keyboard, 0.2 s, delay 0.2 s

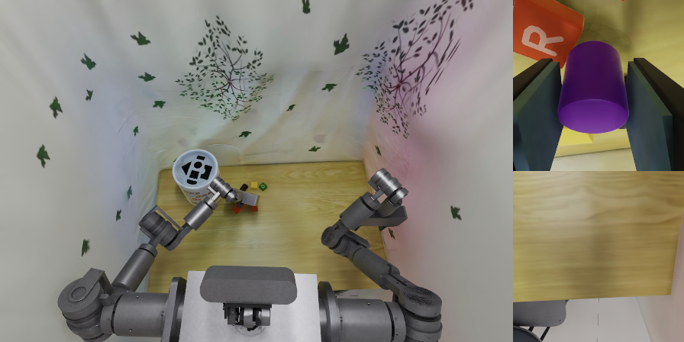R 402 1035 327, 1 100 0, 100 -1 -1, 82. L -64 1215 531, 13 90 41, -96 0 29, 27. Camera 1266, -1 88 48, 100 1 0

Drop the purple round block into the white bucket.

L> a2 r42 s10 x12
